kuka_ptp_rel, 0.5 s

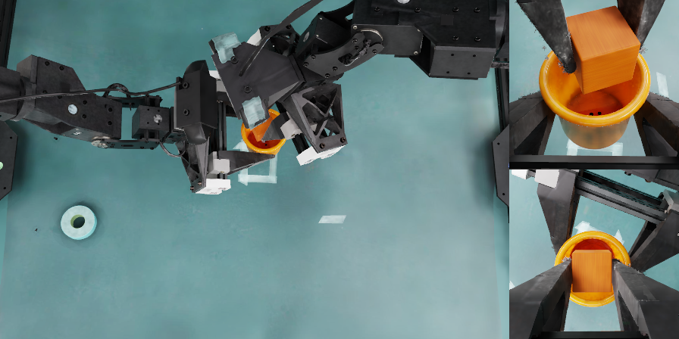R joints -8 8 7 17 55 -39, 14 -6 203, -17 42 -89, 92 40 1, 24. L joints 2 5 43 -1 -26 0, 16 -9 142, 4 -91 -41, -100 -5 0, 47. Camera -178 10 779, 23 -1 -97, 1 -100 1

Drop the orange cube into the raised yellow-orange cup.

R: PTP_REL {A1 0.02, A2 -0.20, A3 0.35, A4 0.49, A5 -0.34, A6 -0.54}
R: GRIP(44.5)
L: PTP_REL {A1 0.00, A2 0.00, A3 0.00, A4 -0.12, A5 -0.03, A6 0.08}
L: GRIP(1.8)
